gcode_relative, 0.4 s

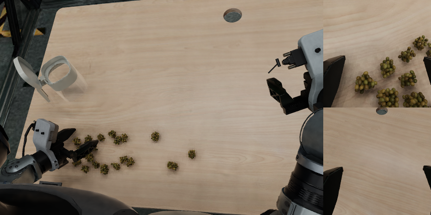R 301 -266 219, 71 35 -61, 39 -92 -7, 82. L 240 198 25, 72 -44 -53, -39 -90 22, 82. Camera 8 -195 718, 40 26 -88, 13 -96 -23

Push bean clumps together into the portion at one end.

T2 G91 G1 X-13.6 Y-20.6 Z-0.7 A-0.2 B-0.2 C-8.5 S81.8
